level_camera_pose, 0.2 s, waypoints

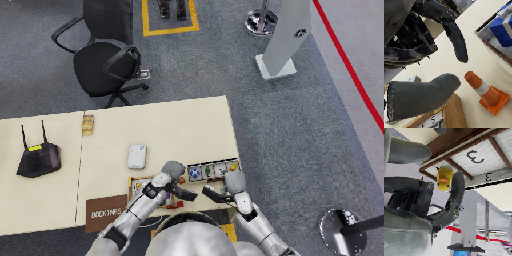R 134 1227 369, -9 97 21, -38 -23 89, 30, tips -50 146 34, -14 180 84, -19 120 31, -40 123 35, -59 115 34. L -73 1235 386, -6 99 10, -49 6 -87, 21, tips 44 -120 84, 40 -149 119, 16 -111 61, -1 -116 67, -23 -112 66. Camera 1305, -1 89 46, 100 2 0
R534807342491597521462477589030t500500500i500500500m500500500r500500500l500500500 L482809346494599510451506413021t500500500i500500500m500500500r500500500l500500500

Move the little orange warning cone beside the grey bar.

R534807342491597521462477589033i500499500 L482809347494599509452505413026i500501500
